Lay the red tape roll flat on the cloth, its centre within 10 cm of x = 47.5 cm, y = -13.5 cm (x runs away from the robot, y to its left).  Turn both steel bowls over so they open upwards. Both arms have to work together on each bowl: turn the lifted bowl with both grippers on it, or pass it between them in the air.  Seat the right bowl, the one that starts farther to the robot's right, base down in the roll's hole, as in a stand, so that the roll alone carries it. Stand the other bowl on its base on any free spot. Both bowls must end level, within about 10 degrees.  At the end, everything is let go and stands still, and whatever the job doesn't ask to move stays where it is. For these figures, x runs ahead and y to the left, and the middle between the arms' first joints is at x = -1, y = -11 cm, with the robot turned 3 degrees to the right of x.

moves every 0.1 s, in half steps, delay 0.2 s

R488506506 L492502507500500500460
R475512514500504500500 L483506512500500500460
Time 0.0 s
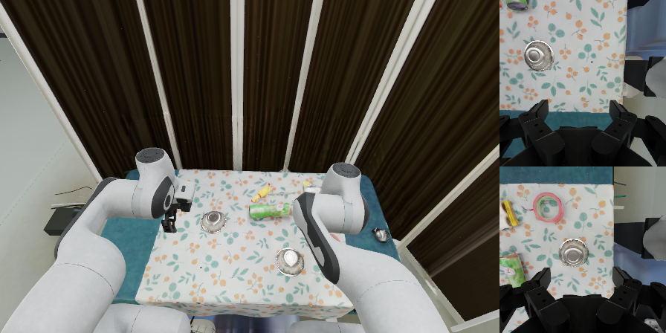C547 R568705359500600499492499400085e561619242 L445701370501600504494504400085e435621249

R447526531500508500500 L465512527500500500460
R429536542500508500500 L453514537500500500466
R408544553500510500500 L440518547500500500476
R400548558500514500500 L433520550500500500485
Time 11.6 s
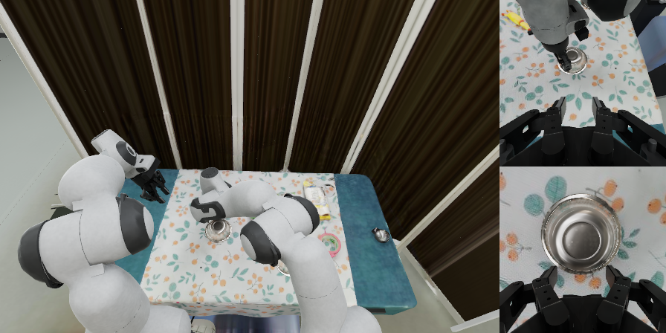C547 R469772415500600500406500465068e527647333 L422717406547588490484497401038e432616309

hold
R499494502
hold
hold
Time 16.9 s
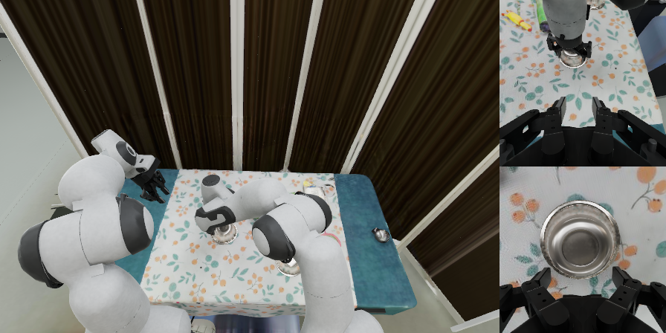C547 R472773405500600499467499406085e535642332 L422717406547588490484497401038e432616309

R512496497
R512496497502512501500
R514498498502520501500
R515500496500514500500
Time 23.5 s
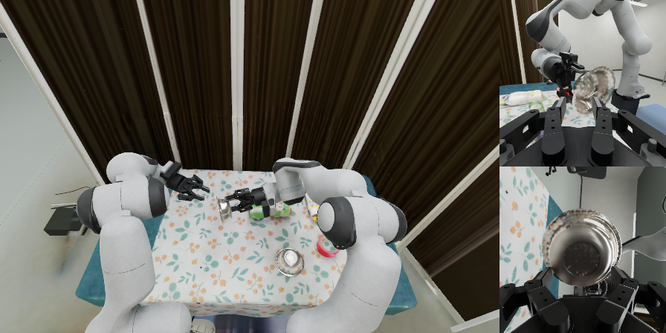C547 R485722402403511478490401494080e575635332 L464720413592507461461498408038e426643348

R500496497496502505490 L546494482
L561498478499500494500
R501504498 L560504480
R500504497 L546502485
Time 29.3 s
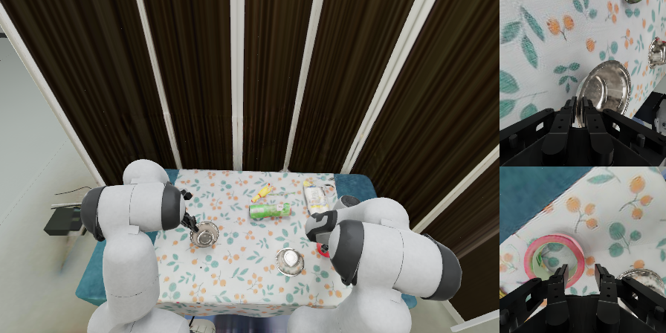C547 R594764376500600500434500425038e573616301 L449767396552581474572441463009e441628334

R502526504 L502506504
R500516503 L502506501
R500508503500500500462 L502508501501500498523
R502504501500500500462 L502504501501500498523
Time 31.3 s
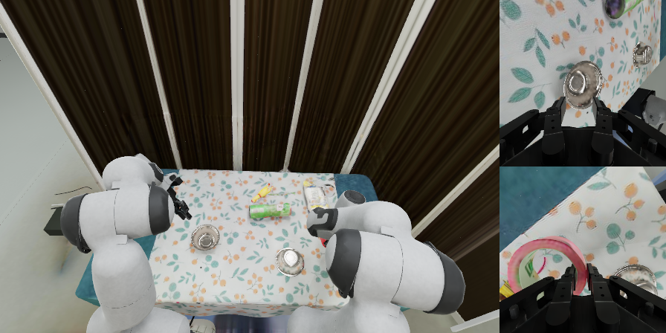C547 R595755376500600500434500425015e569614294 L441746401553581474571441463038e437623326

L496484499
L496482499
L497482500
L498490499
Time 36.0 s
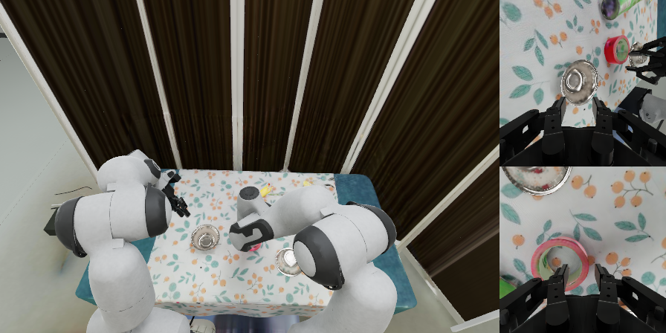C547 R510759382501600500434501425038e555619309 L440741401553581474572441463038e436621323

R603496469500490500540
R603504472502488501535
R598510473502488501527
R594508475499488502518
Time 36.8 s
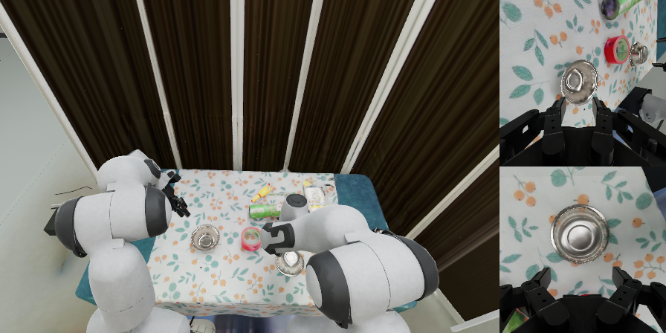C547 R547757373500600500444500417085e558613291 L440741401553581474572441463038e436621323

hold
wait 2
R500518500
R500534500
R503560500
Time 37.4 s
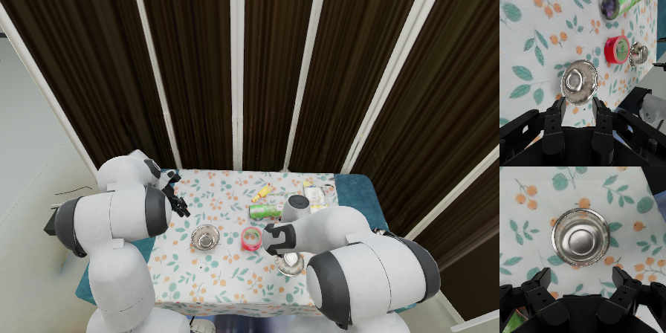C547 R548757372500600500445500417085e559614292 L440741401553581474572441463038e436621323

R504566501
R504556501
R507540500
R511530498
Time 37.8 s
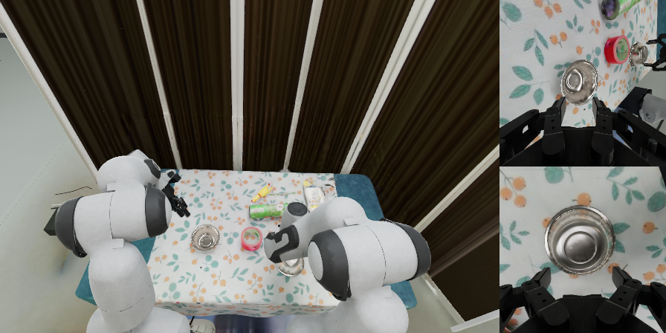C547 R549769371500600500445500417085e562616302 L440741401553581474572441463038e436621323

R508522496
R509510494500510500500
R513498492500520500500
R517498490500526500500
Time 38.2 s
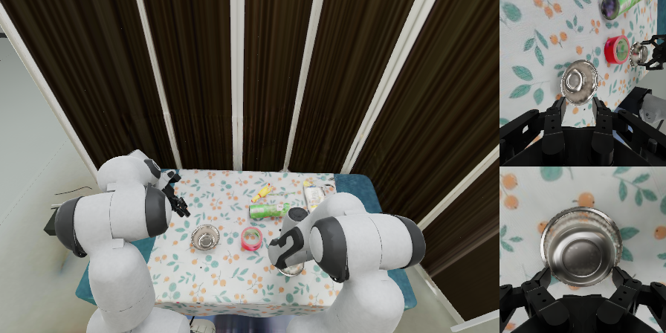C547 R550774371500600500443500418085e564619309 L440741401553581474572441463038e436621323

R516500492500530500500
R508500496500518500500
R501500498500512500500
R501500498500516500500
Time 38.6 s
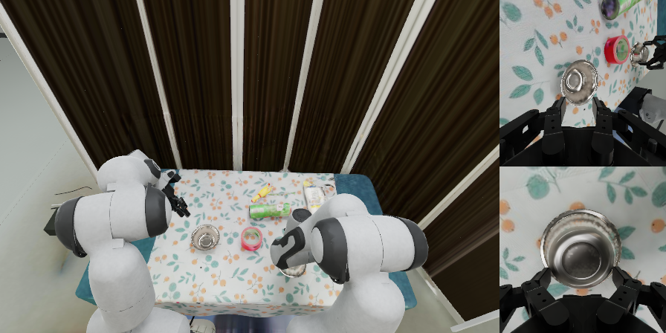C547 R554774370500600500429500429085e565618308 L440741401553581474572441463038e436621323

R503498500500510500483
R501496498500502500483
R500496497500500500484
R500494497498500499485
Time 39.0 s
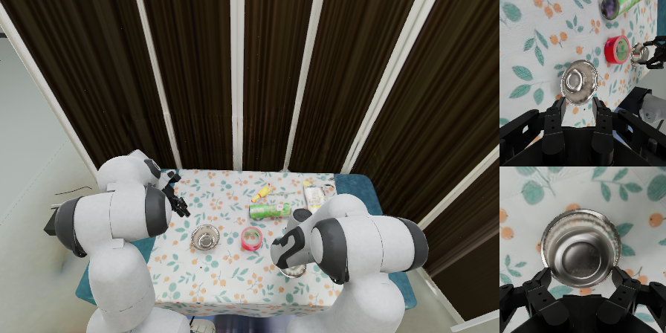C547 R554774370500600500424500435083e564618307 L440741401553581474572441463038e436621323

R500488500498500499485
R500484500
R498490499
hold
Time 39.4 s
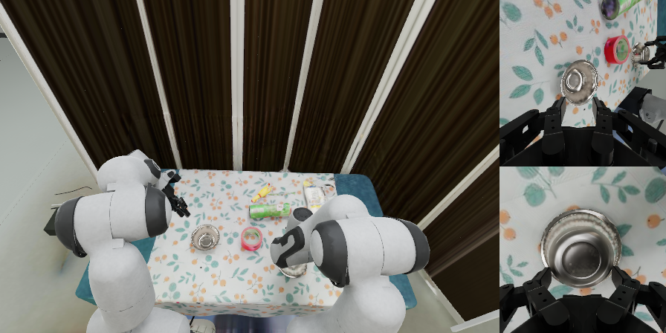C547 R554772370500600500424500435082e564618306 L440741401553581474572441463038e436621323

hold
hold
hold
R499492502 L507498500505502496500
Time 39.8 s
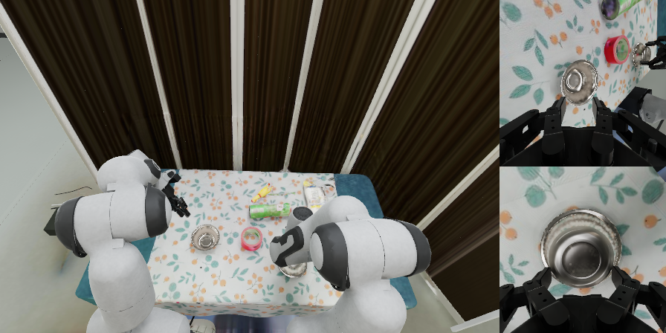C547 R554771369500600499424500435082e563617304 L440741401553581474572441463038e436621323

R499486502 L514496501509504492500
R499468502499500502490 L532490501514508481500
R497456500498500503490 L540486503519514474500
R488444503495504514490 L554482505525516466500
R477442508489508524490 L559478504527518463500
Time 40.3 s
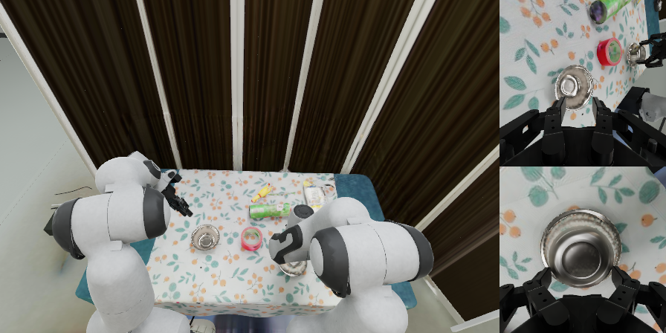C547 R554768370499600499424499435082e563616301 L445740401559577477564438454038e436621322

R464444518481510538490 L563478502529520462500
R456446525477510545490 L562478504529520462500
R454448528477512550490 L562480507529520462500
R454450528476514552490 L558482506529520462500
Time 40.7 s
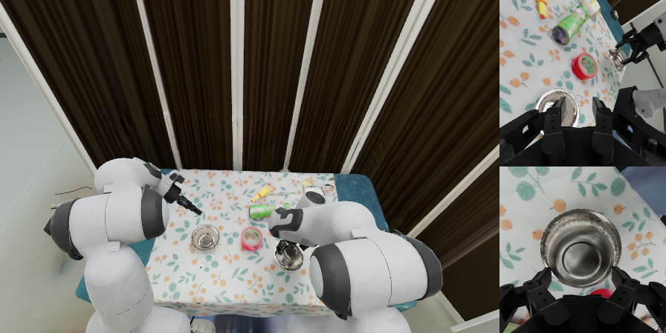C547 R548756372479597491422478441082e561614294 L457735401575564482538436434038e436621322

R452448527476514552490 L558478509529520462500
R453448530475514551490 L558476509529518462500
R453448530475514551490 L560478507529518462500
R454448528476512552490 L558480506529520462500
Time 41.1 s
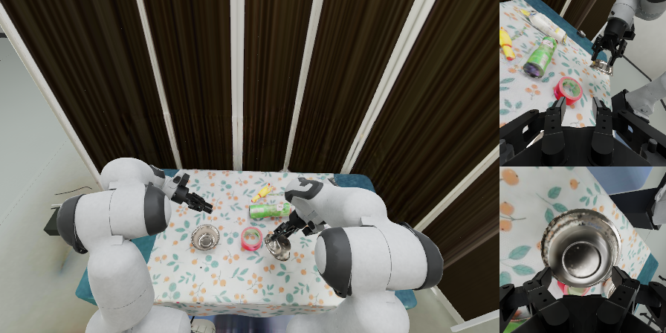C547 R538745378443580479432440457082e566616301 L470730402587545481510445417038e436623326

R456446529476514552490 L560480507529520462500
R456446529476514552490 L558478509529520462500
R454446528476514549490 L558478506529520462500
R456448529476514549490 L557478507527520463500
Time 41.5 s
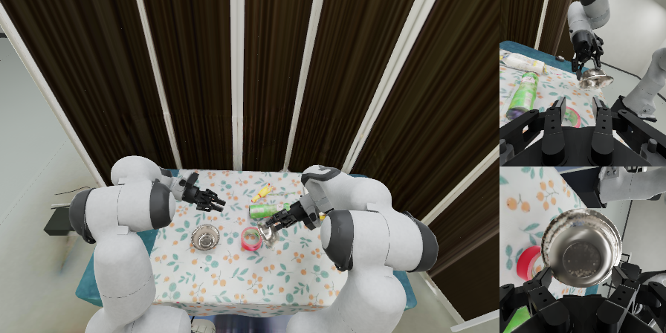C547 R529733384416547475458412476082e572621312 L483725402594524475483466407038e436628333

R461452526478512543490 L548480509524518468500
R466458522481510538490 L544482508522516471500
R476470515488506526490 L534490501513508482500
R484480511491504518490 L532498494503502492500
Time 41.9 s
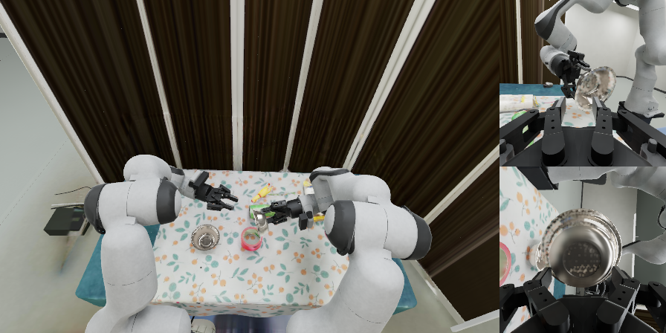C547 R521724389404515479486401493082e577627321 L494721403593507465466488407038e437634341

R494490505495502506490 L545498483504500495500
R499496502 L562496477505502494500
L563498479
L549500484502500497500
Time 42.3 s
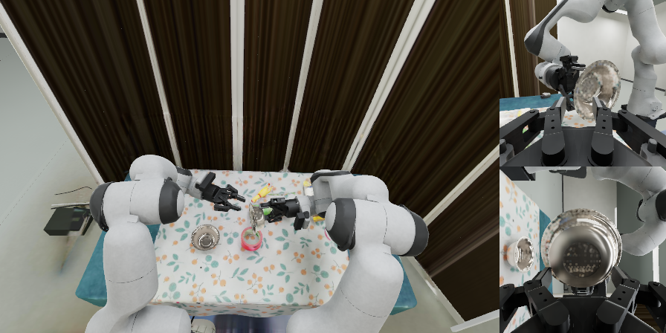C547 R517720391402500482500400500082e578630325 L501720401592501461461497408038e438635342

L523498492
L514500495
L507500500503498500462
L507500500503498500462
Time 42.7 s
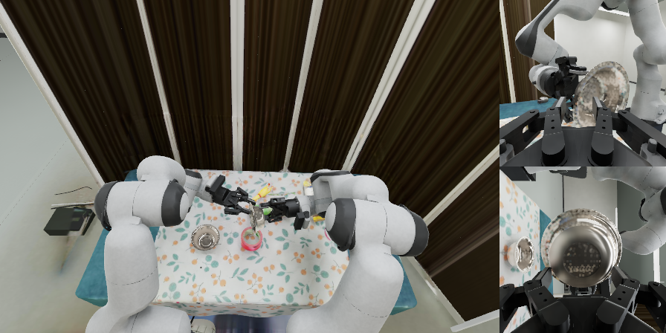C547 R517720391402500482500400500082e578630324 L512719397592500460460499408038e442634341

L503500500500500500466
L502500501500500500475
L500500503500500500484
R499500502500500500487 L502500504500500500491
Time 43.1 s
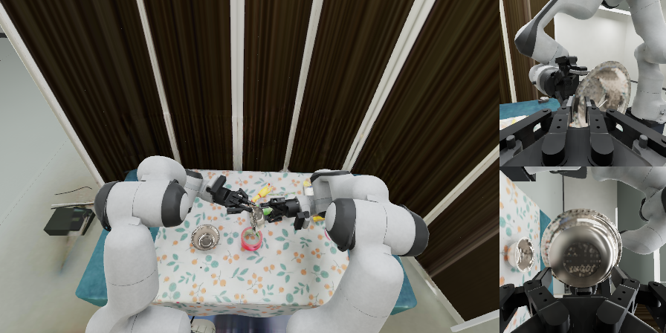C547 R517720391402500482500400500081e578630324 L513719397592501460460500408013e442634341

R499500502500500500488 L500500503498500499491
R500500500500500500488 L502500501498500499491
hold
hold
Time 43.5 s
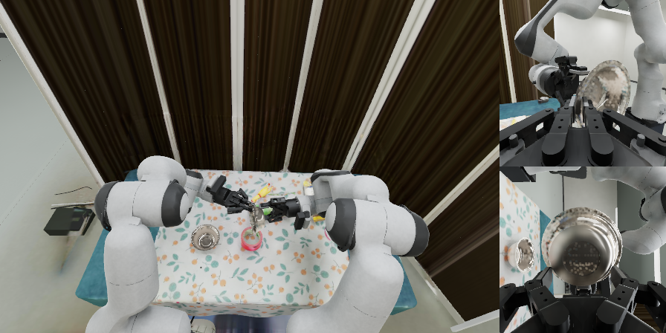C547 R517719391402500482500400501080e578630324 L513720397592500460460500408009e442634341

hold
R500500500502500501514
R500500500502500501505
R509500502500500500505 L494502501499498502491
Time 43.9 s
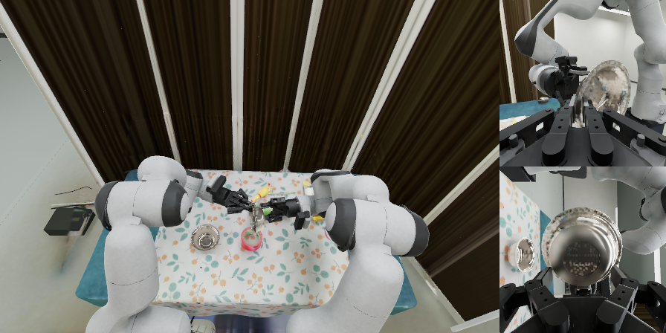C547 R517719391402500482500400500080e578630324 L513720397592500460460500408009e442634341

R522502504 L488502499
R546502509 L481508496494496511491
R560498513 L478512493488492519491
R574494515 L480518493481488528491
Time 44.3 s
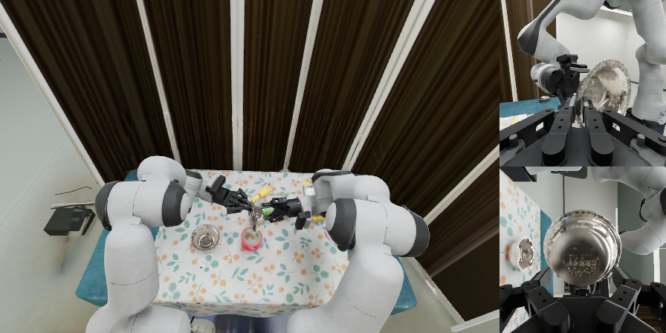C547 R520719391402500482500400500085e579630324 L512720397592501461461497408009e442633340

R576490515 L485524494477484535491
R576486515 L491530496476482539491
R575484516 L492530497475482541491
R574484515 L491528496472482541491
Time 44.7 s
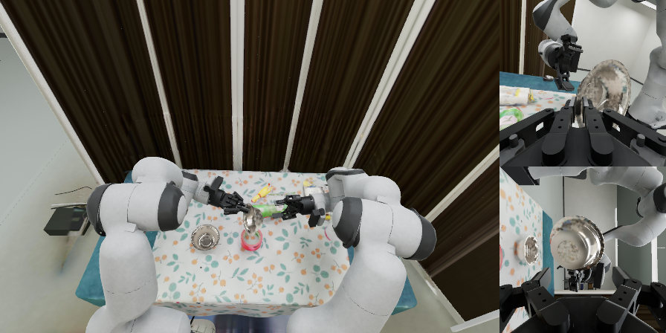C547 R534718394402500482500400500085e584632325 L509725398594516470474475407009e442628334

R574482515 L491530496472482541491
R566484512 L491532496472482541491
R557486510 L490532497473482542491
R540492507 L490530497473484542491
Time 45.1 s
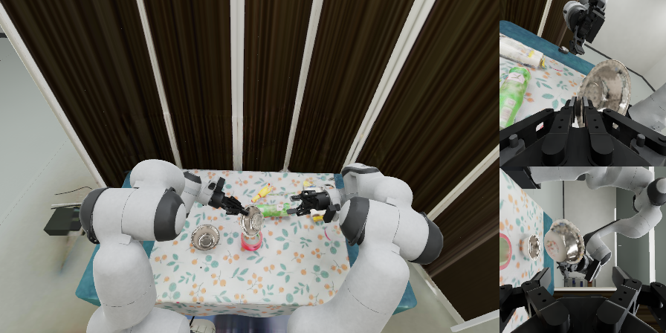C547 R549714397402500482500400500085e589634325 L507731398590538478499451413009e444623326

R526496505 L490530497472484541491
R513500502 L487530498472482541491
R506502502 L486532499473482542491
R504502501 L488528499473484542491
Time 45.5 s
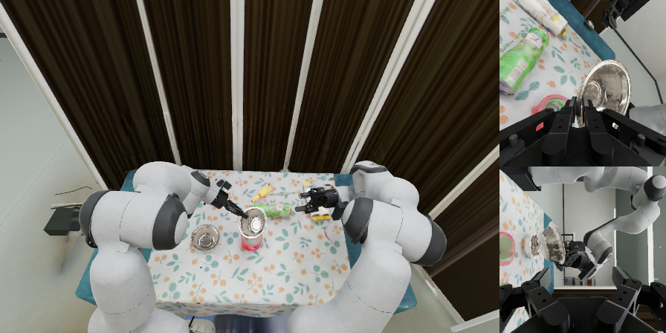C547 R556712398402500482500400500085e591635326 L506738398578559479529437428009e447621322

R504500501 L488528499471484543491
R504500501 L489528502474486538491
L488526503479488532491
L490516500486492522491
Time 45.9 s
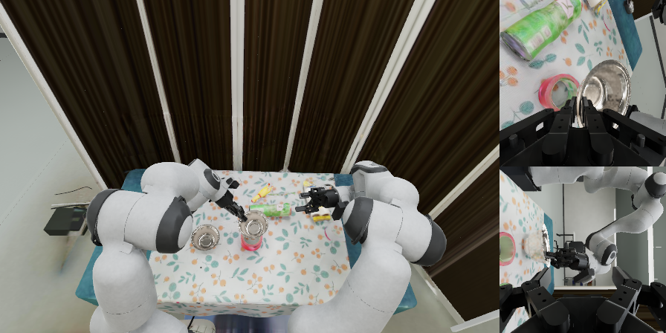C547 R556712398402500482500400500085e591635326 L504744398560575474557436448009e450622322

L491510498491496516491
L494504498495498506491
L494502501
L494500501
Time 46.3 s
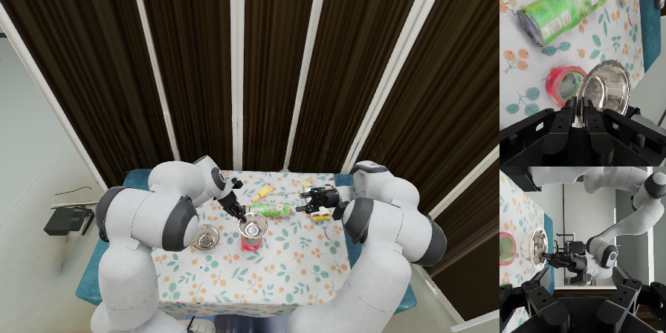C547 R556712398402500482500400500085e591635326 L503747398551581470569441458009e452623324

L496498499
L497500498
L497500498
L497500498
hold
